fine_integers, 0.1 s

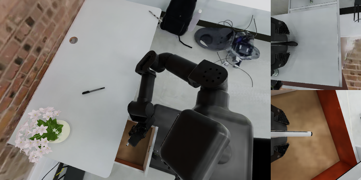R 233 66 -152, 21 44 -87, 92 -39 2, 14. L 75 139 -182, 97 -16 -17, 17 -4 99, 9. Camera 237 10 778, 8 -28 -96, -96 -29 0
23339,6572,-15232,-23453,-15599,-6252,1362,7458,13879,-18158,14233,11968,10165,881

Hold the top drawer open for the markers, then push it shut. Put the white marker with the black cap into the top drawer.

24786,6660,-18346,-23057,-18268,-7558,0,7467,13879,-18158,14231,11972,10166,0
